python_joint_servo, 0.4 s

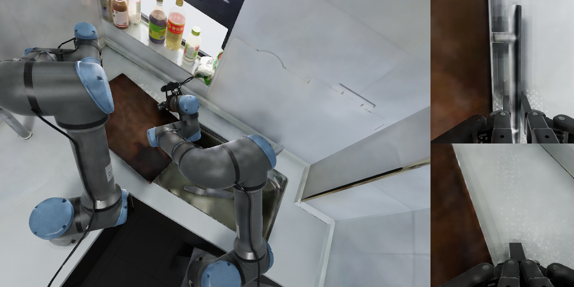R joints -46 -135 -93 -6 94 -6, 653 195 211, 37 46 -81, 77 -63 0, 0. L joints -57 -121 -97 -52 91 -129, 594 512 213, -1 1 -100, 32 95 0, 13. Camera 4 0 1210, 48 -11 -87, 31 -91 28
right.servo_j([-0.802, -2.352, -1.627, -0.101, 1.643, -0.107])
right.gripper.move(0.000)
left.servo_j([-0.988, -2.110, -1.701, -0.913, 1.583, -2.252])
left.gripper.move(0.013)

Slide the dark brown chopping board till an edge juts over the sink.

right.servo_j([-0.800, -2.338, -1.639, -0.105, 1.642, -0.106])
left.gripper.move(0.000)
